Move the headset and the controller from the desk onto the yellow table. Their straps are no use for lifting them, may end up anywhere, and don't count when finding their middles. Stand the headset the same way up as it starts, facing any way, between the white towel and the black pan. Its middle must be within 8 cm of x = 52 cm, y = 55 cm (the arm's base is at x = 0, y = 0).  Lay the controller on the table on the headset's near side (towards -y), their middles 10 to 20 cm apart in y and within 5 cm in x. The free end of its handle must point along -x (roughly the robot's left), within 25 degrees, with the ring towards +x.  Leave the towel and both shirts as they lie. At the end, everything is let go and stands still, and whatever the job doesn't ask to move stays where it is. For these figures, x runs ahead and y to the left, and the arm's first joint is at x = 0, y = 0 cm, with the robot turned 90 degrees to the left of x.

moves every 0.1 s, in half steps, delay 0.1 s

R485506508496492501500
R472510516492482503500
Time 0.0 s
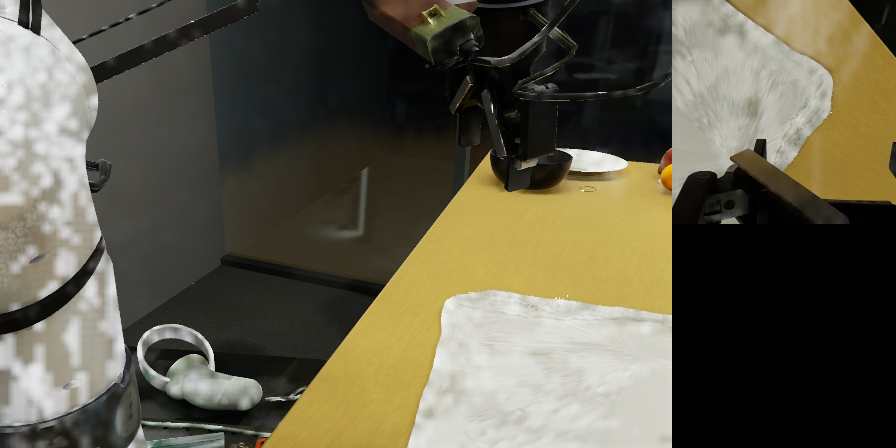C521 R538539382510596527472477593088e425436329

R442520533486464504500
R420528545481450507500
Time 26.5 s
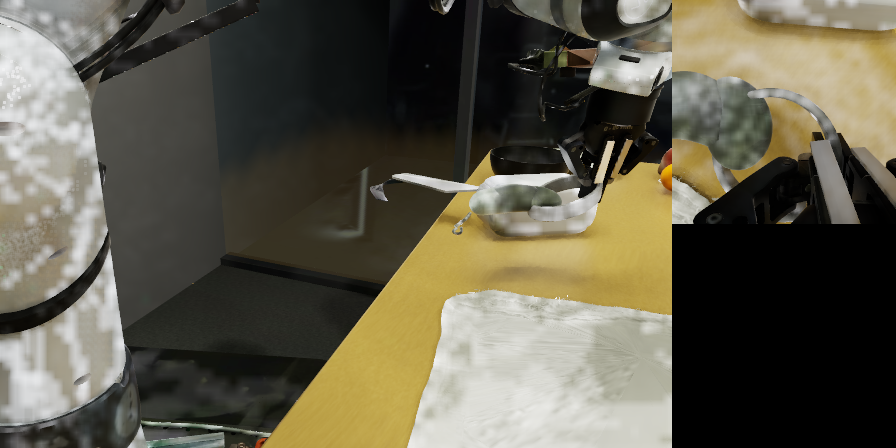C521 R590561431500597526599497514010e495453358

R579616514489524506490
R554606510489514506490
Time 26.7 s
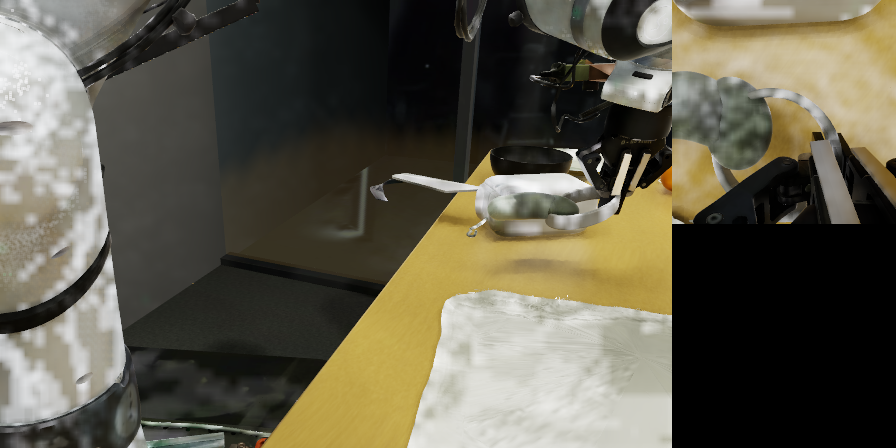C521 R596565432501597525600498505010e500457360

R539588506490508504490
R529572504490506502490
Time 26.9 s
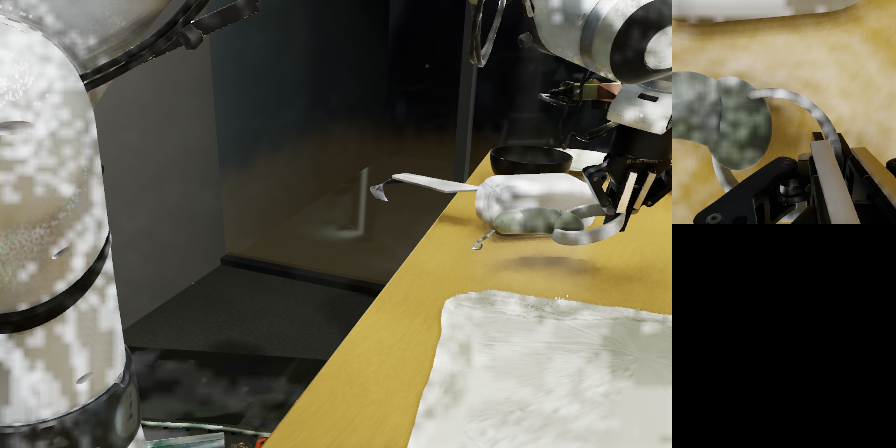C521 R600573433500597525600500502010e504463363

R524556500490506500490
R520546499490506500490
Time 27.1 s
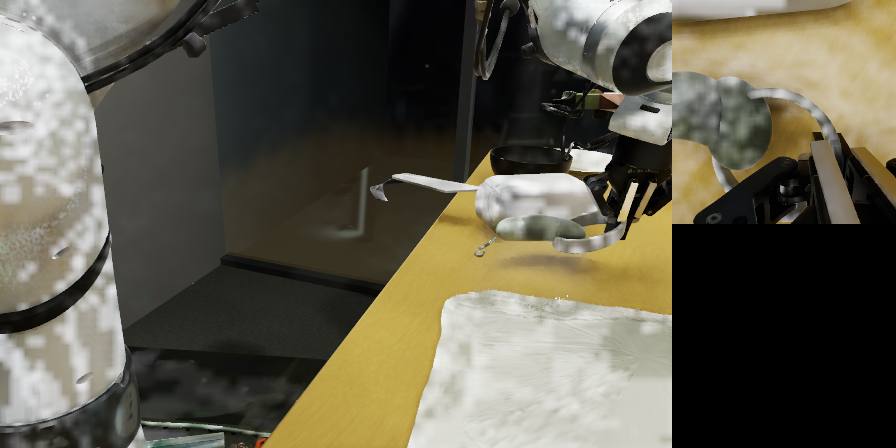C521 R601576434499597525600500502010e506465364

R518540497492506499490
R516536498492506499490
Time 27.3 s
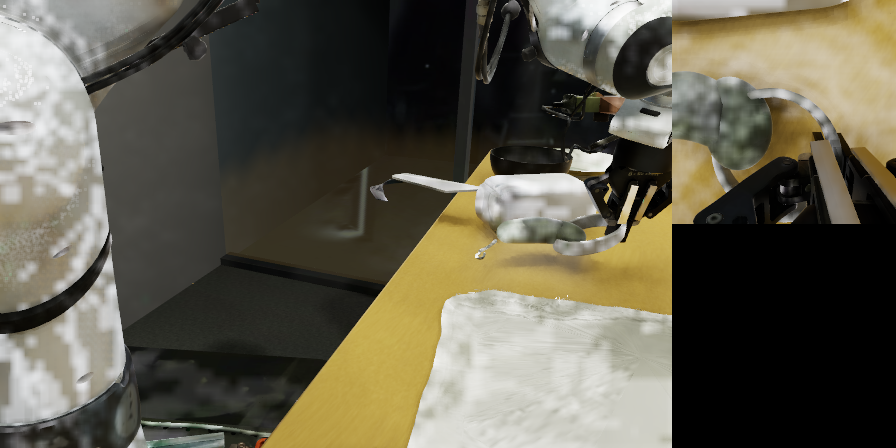C521 R601576434499597524600500502010e506466364

R516538496492504499490
R516538496492504499490
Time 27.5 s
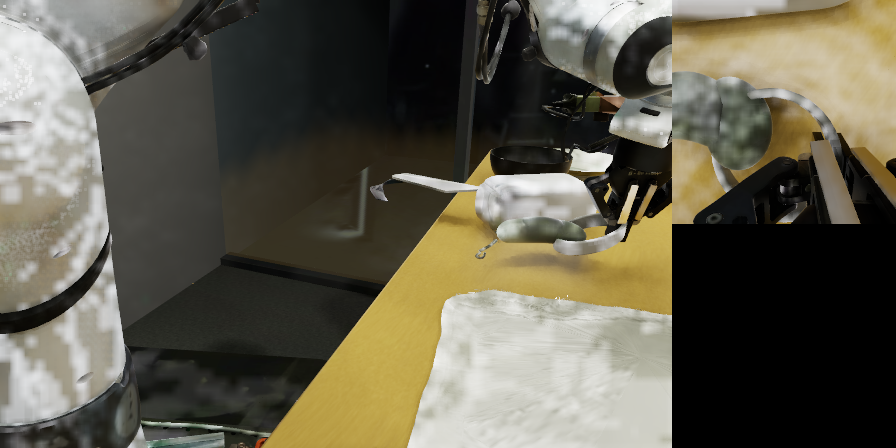C521 R601576434499597524600500501010e506466364

R514536496492504499490
R510528498494502499490
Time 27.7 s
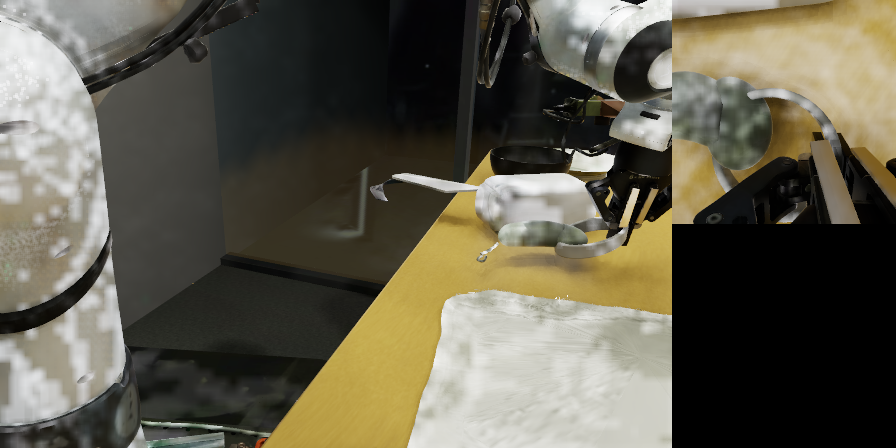C521 R602578433500597523600500500010e507467365

R508514501
R506502501
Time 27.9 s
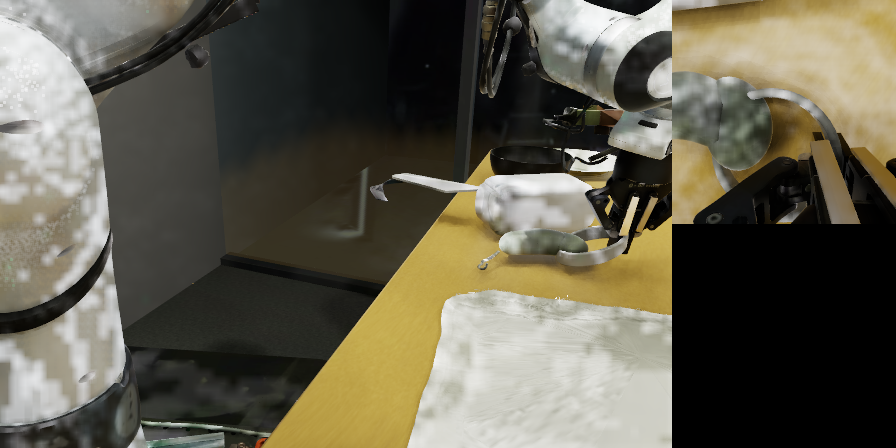C521 R603581433500598521600500500010e507469366

R502494500
R500496498
